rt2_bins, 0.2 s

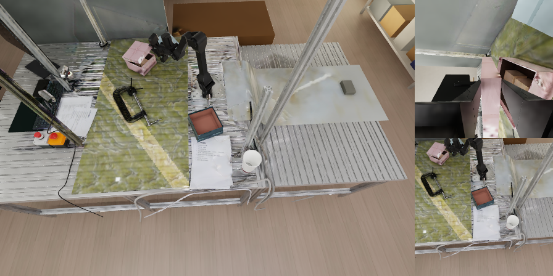R 371 -282 156, 83 -51 -23, -26 0 -96, 26. Camera 2 865 1084, 0 -45 -89, -100 0 0

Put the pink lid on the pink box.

0 130 127 126 126 125 129 198
